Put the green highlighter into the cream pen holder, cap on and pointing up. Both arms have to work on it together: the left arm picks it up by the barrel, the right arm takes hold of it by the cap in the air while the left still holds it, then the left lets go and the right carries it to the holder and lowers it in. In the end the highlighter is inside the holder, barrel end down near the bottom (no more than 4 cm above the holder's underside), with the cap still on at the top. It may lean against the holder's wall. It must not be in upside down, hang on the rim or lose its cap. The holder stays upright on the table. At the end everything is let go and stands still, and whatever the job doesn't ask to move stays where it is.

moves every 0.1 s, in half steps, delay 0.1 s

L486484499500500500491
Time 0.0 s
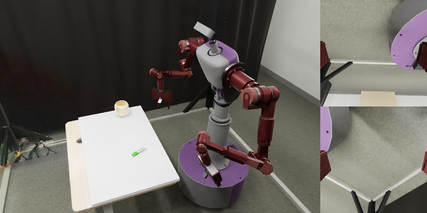C534 R511798685511599505413507549092e563746744 L583793493535592515462500592092e640752482 E500555

R497500503 L474466496500500500491
R497500503 L444444495500500500490e425488460
R497500503 L420428496500502500492e395480450
L401426500497502503490
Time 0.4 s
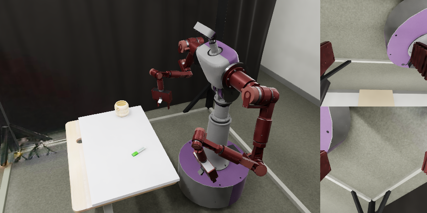C534 R510798684511599505413507548092e563746744 L572782493536592516461500592078e626750478 E500555

L392430507496498505492
L389436510496496505490e382454462
L387440514493496506492e384450472
L386444517493494508492
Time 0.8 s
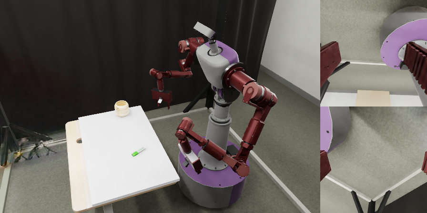C534 R511798684511599505413507548092e563746744 L548769495532594514458501591064e601743472 E500555

L384448521493494508493
L381454524493494508493e399438495
L381460528493492508495e408430487
L382464531492490510500
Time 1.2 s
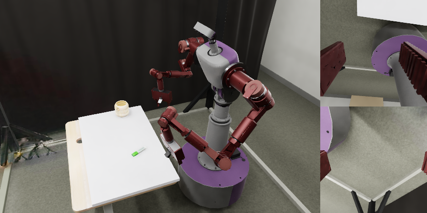C534 R511798685511599505413507549092e563746744 L522759501526596511452503588055e579732473 E500555

L383468536491490512500
L383476540491488512500e423436521
L384480544491488512500e428434523
L385490547490486513500
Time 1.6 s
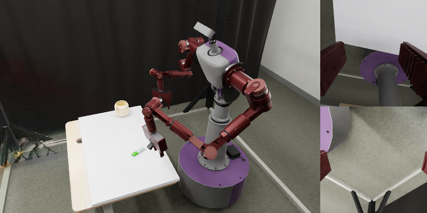C534 R511798685511599505413507548092e563746744 L497754510517598508444504583054e562719479 E500555

L386500554492484516500
L396518562492484516500
L404530570490482515500
L435544562493486512500
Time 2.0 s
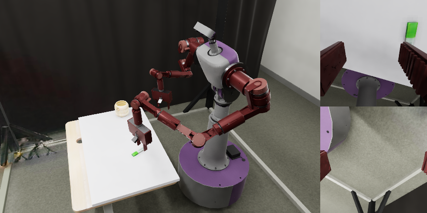C534 R511798685511599505413507548092e563746744 L473758524505600503432501574054e551712490 E500555

L464554553494492509500
L485546533496496505500
L500534515
L502518505
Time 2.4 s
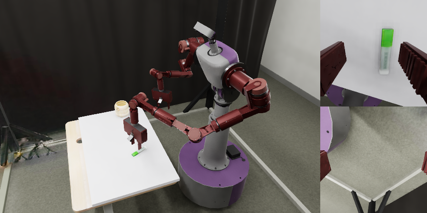C534 R511798685511599505413507549092e563746744 L468766532500600501430500571054e549713498 E500555

L503506499
Le499494491
hold
hold
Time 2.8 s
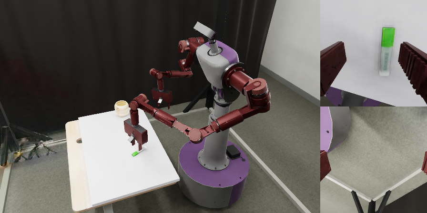C534 R511798685511599505413507549092e563746744 L469768532501600501430500571054e550714498 E500555

hold
hold
L507508516
L513516533
L519534550
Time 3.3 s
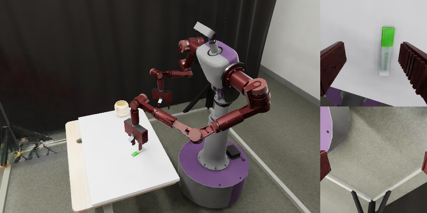C534 R511798685511599505413507549092e563746744 L470769535500600500429500571054e550715499 E500555

L524546565
L523554556
L516560541e511516511
L509554525e506508502
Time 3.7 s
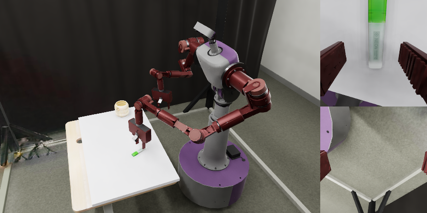C534 R511798685511599505413507549092e563746744 L474780548500600500430500571054e552720504 E500555

L506546511
L505532504500502500489
L502522501500502500489
L500512500500500500464
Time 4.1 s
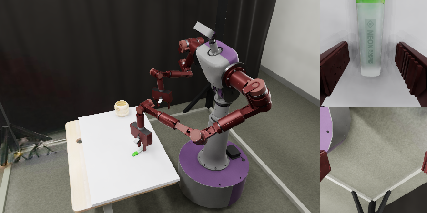C534 R511798685511599505413507549092e563746744 L474787549500600500430500572045e554721505 E500555

L500502500500500500466
L502500501500500500488
L500500500500500500489
L501500498500500500489
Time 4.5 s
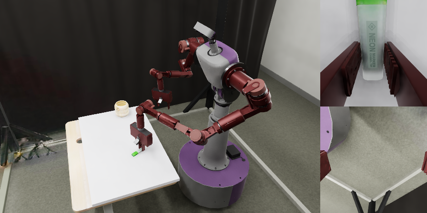C534 R511798685511599505413507549092e560747742 L474787549500600500430500572023e553721504 E500555

L502500501
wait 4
R480492490 L500480500
R461484478 L498460499
R441466447500500500490 L498428495502506501490
R432450422500500500490 L499402491506514502490
R434440399493504506489e398524415 L496406488511536511490
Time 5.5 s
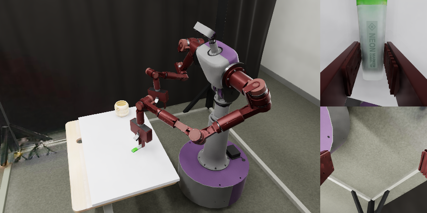C534 R500792675512599506413507549084e549751732 L475773548500600502434498575023e552718500 E500555

R438436388487510510491e410514418 L493420484517556517490
R446434385480516514488 L496438481515558521490e519492428
R456436382475522516489 L496454481515556523490
R463436380470524516487 L497462481512558524490
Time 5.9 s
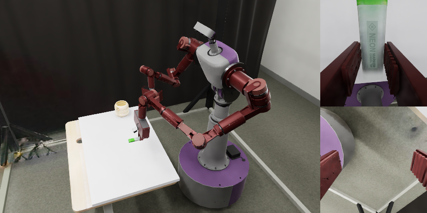C534 R488778651503600492419507558067e534755714 L474759545488598517475481595023e555716487 E500555

R466436379468524515490e479506432 L497468481511556528490
R471436377466526515488e486504437 L496474483510556530490
R471436377464526514490 L497478481507554531490
R473436376461526511490 L498482482506552534490
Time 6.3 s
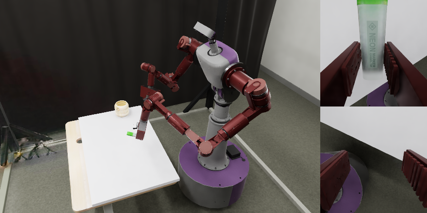C534 R481764624487594468431515571049e533757698 L473752542477592531524474594023e563718476 E500555

R478438375460526510492 L498486484505554536490
R480438376458526509493 L498488482503552536490
R480440374454526508495 L498488482503548537490
R482442375453524505500 L497494486501540535490e543526483
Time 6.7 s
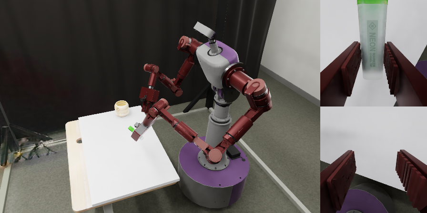C534 R475750597471577443446535576039e541758683 L472749539467583545566486574023e572721468 E500555

R487442375451524504500 L499498487499532530490e537524489
R487446375448522501500 L500500494499522519490
R488450373446520500500 L500500494499512513490
R492462389453516499500 L499498497502506507490
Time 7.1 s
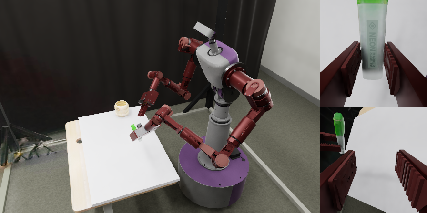C534 R471737569458550424457563565038e555759673 L472748537462577551580499560023e578724465 E500555

R496472406458512497500
R495484436473506498500e513500499
R498496461486502499500e489504511
R498498482493502502500
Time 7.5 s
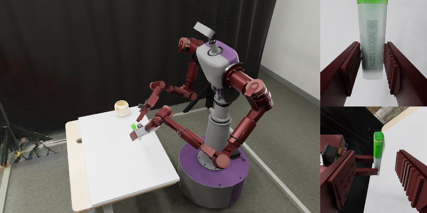C534 R470734555453533418462576552038e563758669 L472748537462577552580499560023e578725465 E500555

R501502496
hold
hold
hold
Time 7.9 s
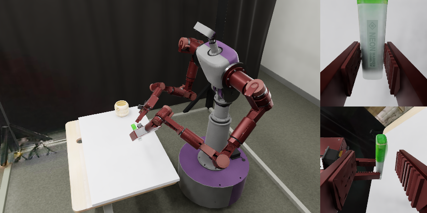C534 R470734554453532418462577552038e561758669 L472748537462577552580499560023e578725465 E500555

R492504493
R484510485
R477514476501498498500
R473514470e453498494
R475512471e457498500
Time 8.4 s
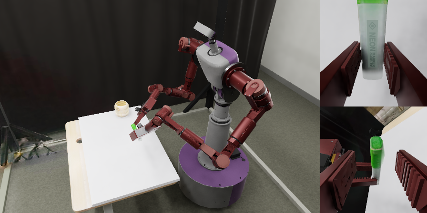C534 R466736549454533417462577551038e558758668 L472748537462577552580499560023e578725465 E500555

R480510475
R489506483500500500492
R494504489500500500492
R497502492500500500474e484500507
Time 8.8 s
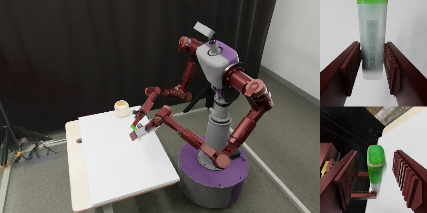C534 R463738545454533417462577552031e553758667 L472748537462577552580499560023e578725465 E500555

R499500497500500500476e487502510
R500500500500500500492
R500500500500500500493
R500500500500500500493
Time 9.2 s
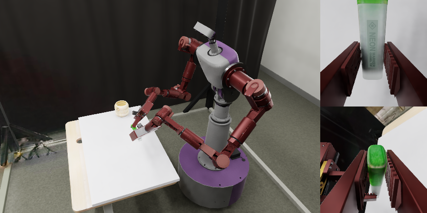C534 R463739545454533418462576552015e551758667 L472748536462576552580499560023e578725465 E500555

hold
hold
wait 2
L500500500500500500523
L500500500500500500523
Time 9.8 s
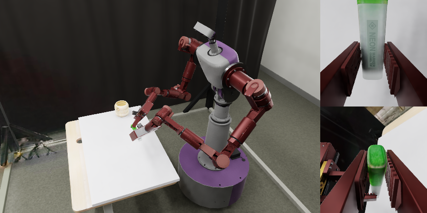C534 R463739545454533418462577552015e551758667 L472748537462576552580499560037e578725465 E500555

L500502500498500499508
hold
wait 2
R493494519 L510486485500500500505
R486488535 L522472472500500500505
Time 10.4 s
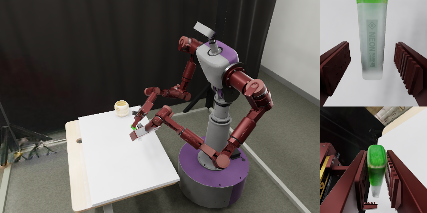C534 R463738546455533417462577552015e550758669 L473747536462577552580499559048e580724463 E500555

R474484561 L539456449
R465482583 L556444429
R461484599 L555450431
R463484601503500503490 L549462440
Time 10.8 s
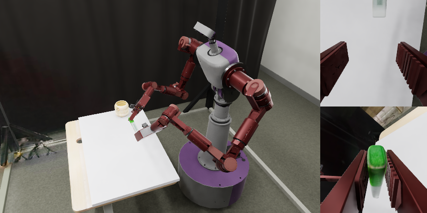C534 R456734562454533417462577551015e545759679 L483737523462577552580499560049e586722456 E500555

R461490605509496510490 L536476456
R463492606513490516490 L524486471
R463494606516488519490 L511496487e509506499
R463494606518488520490 Le500508506
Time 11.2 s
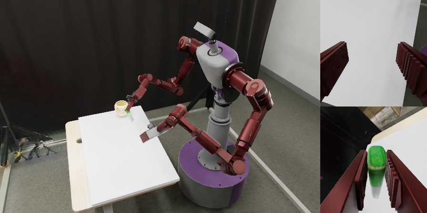C534 R448732585456535417451568555015e537758697 L489733516462577552580499560049e591721451 E500555

R462496608521486523490
R462498608520486525490e472476588
R464502608520484525490e480474584
R467502607522482526490
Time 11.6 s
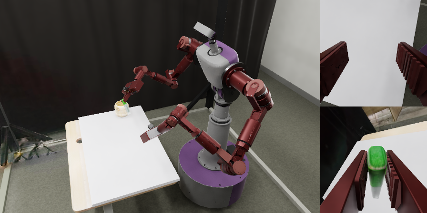C534 R441731607459540418432547557015e530753716 L489733516462577552580499560049e591721452 E500555

R464504608524482527490
R465506606524480527490
R466510609523478528490
R468512610521478528490
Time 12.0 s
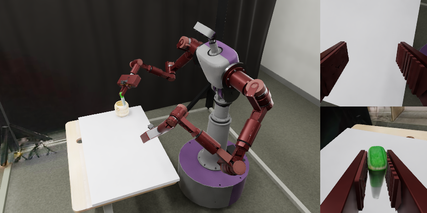C534 R433732630463545419416520550015e527745733 L489733516462577552580499560049e591721452 E500555

R472512592517482522490
R477512575514486518490e501482530
R484510552510490513490e502490516
R492510531504494506490
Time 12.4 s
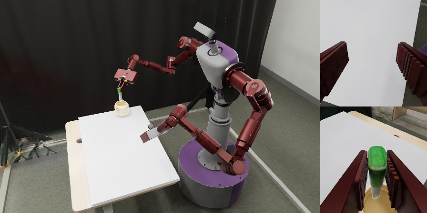C534 R428735647465549420409502541015e527740742 L489733516462577552580499560049e591721452 E500555

R497504514
R500502504
hold
hold
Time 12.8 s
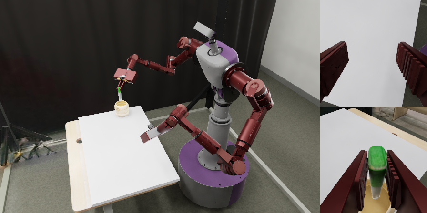C534 R428735649466549420408501540015e528740743 L489733516462577552580499560049e591721452 E500555

hold
R502512501
R504524501
R506546502
R506564502
R506568502
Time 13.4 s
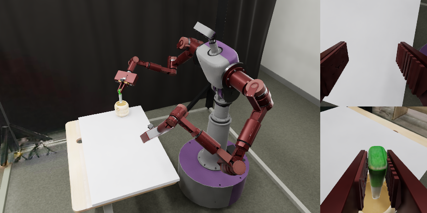C534 R428744650465549420408500540015e532742743 L489733516462577552580499560049e591721452 E500555

R504568501
R502562501
R503556499
R503546499
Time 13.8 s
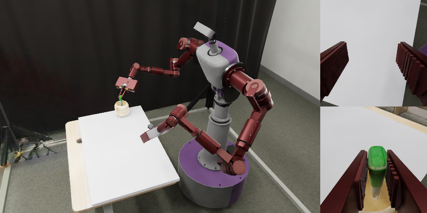C534 R429757650465549420408500540015e537744741 L489733516462577552580499560049e591721452 E500555

R502538501
R500524500
R500516500
R500508500
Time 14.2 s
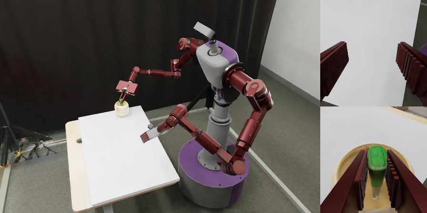C534 R429763650465549420408500540015e539746740 L489733516462577552580499560049e591721452 E500555

hold
hold
hold
R500500500500500500515
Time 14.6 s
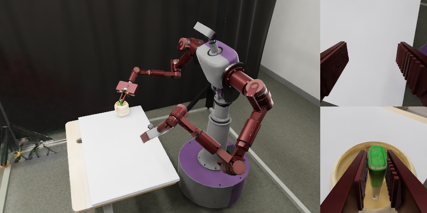C534 R429763650465549420408500540015e539746740 L489733516462577552580499560049e591721452 E500555

R500500500500500500515
R500500500500500500505
hold
hold
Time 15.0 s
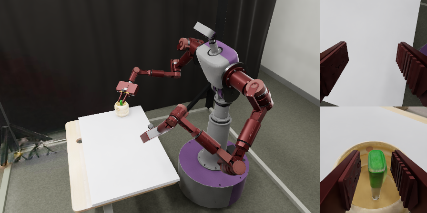C534 R429763650465549420408500540029e539745741 L489733516462577552580499560049e591721452 E500555

hold
R503486503
R505472509
R509452521
R514436531
R516430541502500501516
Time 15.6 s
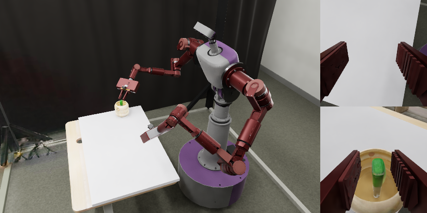C534 R431754653466549420408500540029e539743744 L489733516462577552580499560049e591721452 E500555

R518430546502500501516
R517442543
R515454538
R511470526
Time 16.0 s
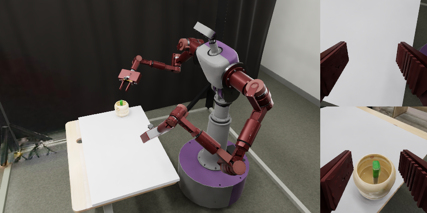C534 R434741662465549420408500540045e540738751 L489733516462577552580499560049e591721452 E500555

R507482516
R503492508
hold
hold
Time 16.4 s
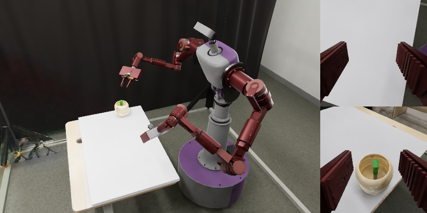C534 R435738664465549420408500540045e541736754 L489733516462577552580499560049e591722452 E500555

hold
hold
hold
hold
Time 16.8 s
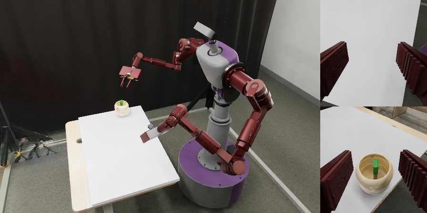C534 R435738664465549420408500540045e541736754 L489733516462577552580499560049e591722452 E500555

hold
hold
hold
hold
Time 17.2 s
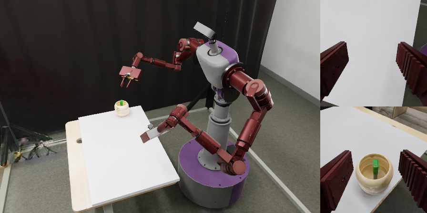C534 R435738664465549420408500540045e541736754 L489733516462577552580499560049e591722452 E500555

hold
hold
hold
hold
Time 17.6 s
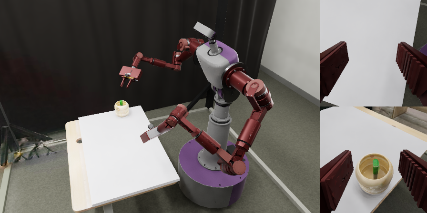C534 R435738664465549420408500540045e541736754 L489733516462577552580499560049e591722452 E500555

done
